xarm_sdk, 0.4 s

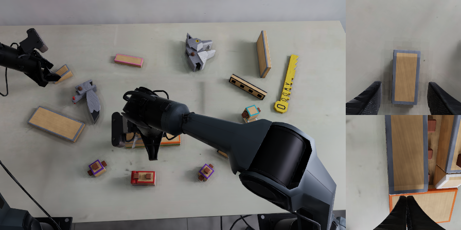R 261 30 74, 15 -8 -99, 99 5 14, 0. L 490 365 45, 29 -41 -86, -82 -57 -1, 51. Camera 4 0 717, 44 -3 -90, -2 -100 2
right.set_servo_cartesian([260.7, 29.9, 74.5, 171.8, 4.8, 92.3])
right.set_gripper_position(0)
left.set_servo_cartesian([490.2, 364.6, 45.2, -179.5, -30.2, -55.6])
left.set_gripper_position(432)

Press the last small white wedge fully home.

right.set_servo_cartesian([261.4, 30.6, 64.6, 171.7, 4.6, 92.4])
left.set_servo_cartesian([490.1, 364.7, 45.3, -179.5, -30.1, -55.6])
left.set_gripper_position(441)
